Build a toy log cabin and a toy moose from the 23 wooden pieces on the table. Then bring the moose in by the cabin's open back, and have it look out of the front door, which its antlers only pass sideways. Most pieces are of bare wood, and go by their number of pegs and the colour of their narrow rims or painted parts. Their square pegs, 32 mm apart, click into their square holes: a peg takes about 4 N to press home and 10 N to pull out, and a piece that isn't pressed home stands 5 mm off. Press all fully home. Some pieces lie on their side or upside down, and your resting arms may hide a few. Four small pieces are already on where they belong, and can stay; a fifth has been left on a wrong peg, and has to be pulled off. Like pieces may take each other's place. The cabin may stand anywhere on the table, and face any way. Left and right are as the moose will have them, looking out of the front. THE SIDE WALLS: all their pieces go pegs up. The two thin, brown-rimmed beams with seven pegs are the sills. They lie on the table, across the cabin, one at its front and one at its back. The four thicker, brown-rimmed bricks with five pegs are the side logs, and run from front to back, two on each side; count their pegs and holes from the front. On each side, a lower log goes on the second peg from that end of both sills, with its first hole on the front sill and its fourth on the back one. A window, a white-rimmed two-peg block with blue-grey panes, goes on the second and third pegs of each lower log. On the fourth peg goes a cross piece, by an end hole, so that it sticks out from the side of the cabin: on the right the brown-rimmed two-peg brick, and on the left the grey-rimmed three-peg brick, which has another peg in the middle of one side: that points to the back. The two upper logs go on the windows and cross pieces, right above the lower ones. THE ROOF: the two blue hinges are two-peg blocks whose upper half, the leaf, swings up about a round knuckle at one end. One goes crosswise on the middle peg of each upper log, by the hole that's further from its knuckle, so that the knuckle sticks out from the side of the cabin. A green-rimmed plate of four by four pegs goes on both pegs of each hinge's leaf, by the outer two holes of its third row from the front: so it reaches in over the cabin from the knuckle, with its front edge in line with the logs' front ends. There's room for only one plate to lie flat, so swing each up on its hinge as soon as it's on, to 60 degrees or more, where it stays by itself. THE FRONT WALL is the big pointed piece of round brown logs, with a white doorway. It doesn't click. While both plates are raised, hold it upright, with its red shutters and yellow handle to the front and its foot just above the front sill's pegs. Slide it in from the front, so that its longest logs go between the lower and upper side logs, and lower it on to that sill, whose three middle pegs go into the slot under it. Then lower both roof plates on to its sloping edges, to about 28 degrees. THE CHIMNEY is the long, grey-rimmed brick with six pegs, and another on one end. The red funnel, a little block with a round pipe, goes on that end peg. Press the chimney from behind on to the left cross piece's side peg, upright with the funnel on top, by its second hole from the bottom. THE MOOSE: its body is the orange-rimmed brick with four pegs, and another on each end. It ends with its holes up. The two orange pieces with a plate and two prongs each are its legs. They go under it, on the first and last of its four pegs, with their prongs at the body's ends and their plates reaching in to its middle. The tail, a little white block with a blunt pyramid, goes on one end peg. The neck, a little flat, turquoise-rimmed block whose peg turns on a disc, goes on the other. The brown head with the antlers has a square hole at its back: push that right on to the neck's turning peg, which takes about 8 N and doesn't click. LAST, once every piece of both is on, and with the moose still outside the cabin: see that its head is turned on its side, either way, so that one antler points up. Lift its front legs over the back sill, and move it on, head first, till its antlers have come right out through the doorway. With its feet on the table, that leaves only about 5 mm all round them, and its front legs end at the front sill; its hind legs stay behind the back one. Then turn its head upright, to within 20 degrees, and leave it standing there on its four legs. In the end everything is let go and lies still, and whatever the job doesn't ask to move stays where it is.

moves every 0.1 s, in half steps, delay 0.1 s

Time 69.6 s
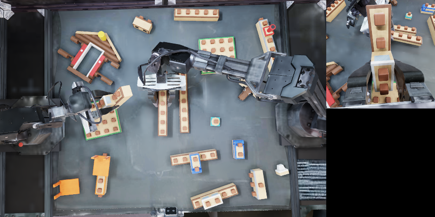C586 R499705267504583444400503498031 L465684270583549526531496405031

R471516511498498506490
R482514507498500506490
R488502503
R488488503500502506490
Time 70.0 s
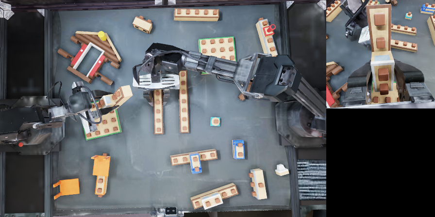C586 R497710268504582443400502497031 L465684270583549526531496405031

R490484505
R492486504
R490486503
R492486504
R492486504
R494486504
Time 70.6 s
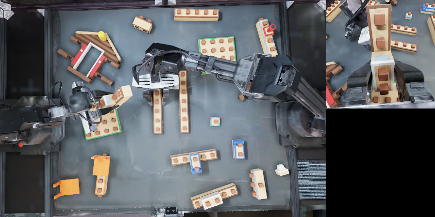C586 R497710268503583444400502497031 L465684270583549526531496405031

R496490502
R496490502
R498492500
R498492500
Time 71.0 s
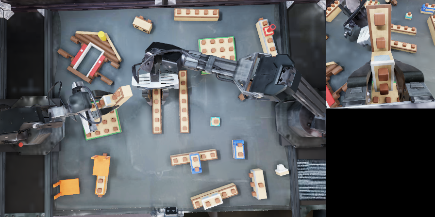C586 R496709269502582443400501497031 L465684270583549526531496405031

R498494500
R498496500
R500496500
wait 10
R500506498498498502490
R502512498
R502514498
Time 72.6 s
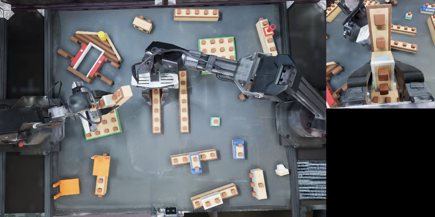C586 R496709269501582443400499497031 L465684270583549526531496405031

R502516498
R504516498
R504514498
R504514498
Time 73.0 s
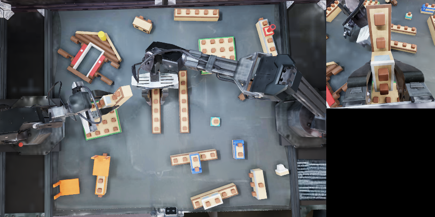C586 R496709269501582443400499497031 L465684270583549526531496405031

R504512498
R504512498
R504512498
R502510500
R502510498
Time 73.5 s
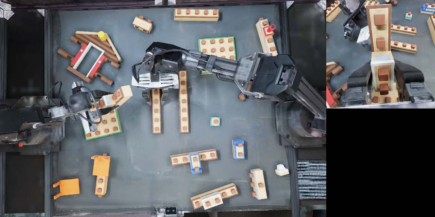C586 R496710269501582443400499497031 L465684270583549526531496405031

R500508500
R502508498
R502506502
hold
hold
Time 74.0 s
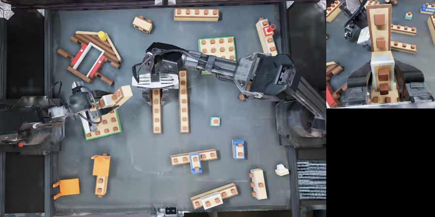C586 R496710269501582443400499497031 L465684270583549526531496405031

hold
R500502500500500500514 L482492499494494494490
R500502500500500500514 L462484500489490489490
R500502500502500500513 L463474512477476483490
L475472529467464478490
R499482512 L489474550459452476490
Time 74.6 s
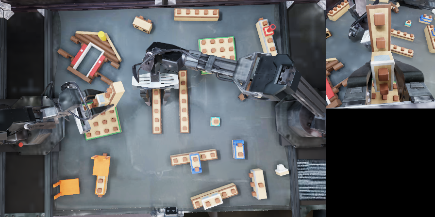C586 R496710269501582442400499497043 L461678271585543530541481411031

R501464526 L499476562457446478490
R508434500504486506500 L509482565453442480490
R516410469507474512500 L513488563453442482490
R532404420513458519500 L517500555451442485490
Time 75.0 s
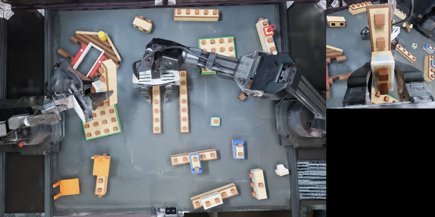C586 R498705271504583444400499491044 L462675281578544545563452438031

R546408378515446521500 L522506549451444487490
R561430359517440521500 L526510539449446487490
R569440357517438521500 L530512534449448485490
R583448370517436521500 L535512530447448485490
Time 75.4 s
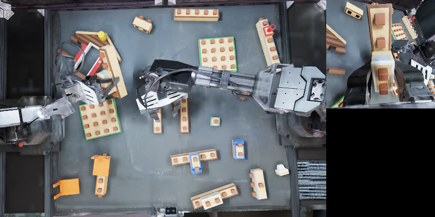C586 R508694250513588454410491458044 L467676288565554554572434480031

R590452378515434523500 L541512526447448483490
R598456389515430523500 L545510524449446481490
R603460395513428523500 L547510522449444481490
R605464407513428523500 L547510518451444483490
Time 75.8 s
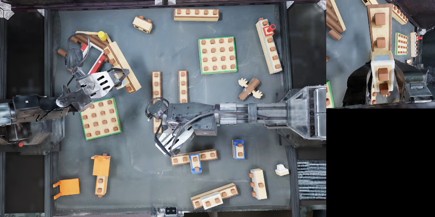C586 R524688231518593468437486424044 L475679292552566554564428526031

R606466417511428523500 L549508518453444484490
R608468429509428522500 L547512514453442488490
R609472439509428520500 L545514512452442492490
R607474449509428520500 L544520506452440498490
